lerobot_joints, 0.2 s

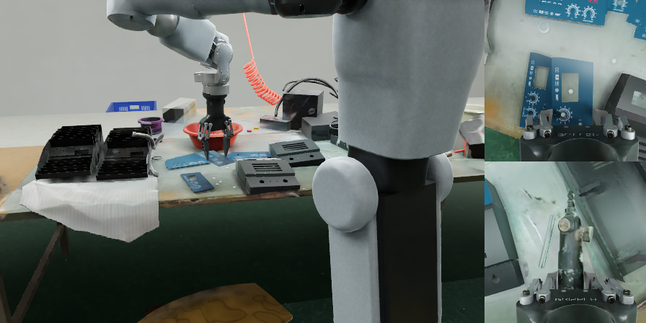R joints -7 25 -51 111 147 -7 76, 417 -320 73, 17 -13 -98, -58 -82 1, 38. L joints -18 -55 77 -83 -166 33 -67, 501 138 79, 0 0 -100, 6 -100 0, 60. Camera -522 625 449, 82 -46 -32, -49 -87 0
{"right_j1.pos": -6.6, "right_j2.pos": 25.4, "right_j3.pos": -51.5, "right_j4.pos": 110.9, "right_j5.pos": 147.0, "right_j6.pos": -6.5, "right_j7.pos": 76.4, "right_grip.pos": 37, "left_j1.pos": -17.9, "left_j2.pos": -54.7, "left_j3.pos": 76.9, "left_j4.pos": -83.4, "left_j5.pos": -166.5, "left_j6.pos": 33.0, "left_j7.pos": -67.1, "left_grip.pos": 59}

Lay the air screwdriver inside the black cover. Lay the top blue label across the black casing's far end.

{"right_j1.pos": -6.3, "right_j2.pos": 25.3, "right_j3.pos": -51.4, "right_j4.pos": 111.4, "right_j5.pos": 146.8, "right_j6.pos": -6.3, "right_j7.pos": 76.2, "right_grip.pos": 0, "left_j1.pos": -17.8, "left_j2.pos": -54.6, "left_j3.pos": 76.8, "left_j4.pos": -83.4, "left_j5.pos": -166.5, "left_j6.pos": 33.0, "left_j7.pos": -67.1, "left_grip.pos": 54}
